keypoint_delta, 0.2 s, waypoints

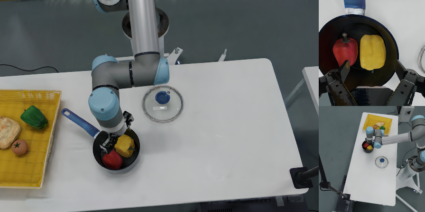R -159 921 318, 0 100 0, 54 -1 84, 87. Camera 1020, -2 90 44, 100 2 0

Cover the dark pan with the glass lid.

R502500501497499496502499504
